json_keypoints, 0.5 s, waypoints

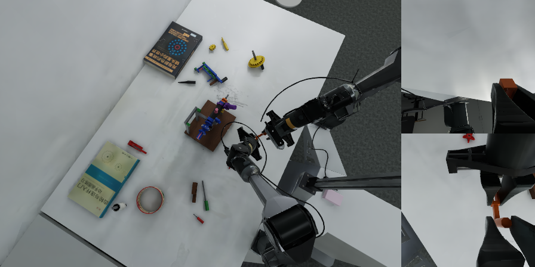R 198 -64 111, 27 22 -94, 88 -46 14, 25. L 227 -40 55, -19 -61 -77, 87 -47 15, 14. Camera 321 237 876, 13 -22 -97, -87 -49 0
{"right": {"points": [165.1, -90.8, 223.7, 177.8, -53.7, 108.0, 217.3, -74.4, 114.5]}, "left": {"points": [249.8, 33.6, 146.5, 241.3, -48.0, 57.3, 211.9, -32.3, 52.1]}}

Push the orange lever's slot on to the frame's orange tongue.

{"right": {"points": [168.2, -88.7, 213.5, 183.8, -53.2, 98.1, 220.0, -72.5, 104.5]}, "left": {"points": [249.8, 33.6, 146.4, 235.3, -44.8, 56.1, 217.9, -35.4, 53.0]}}
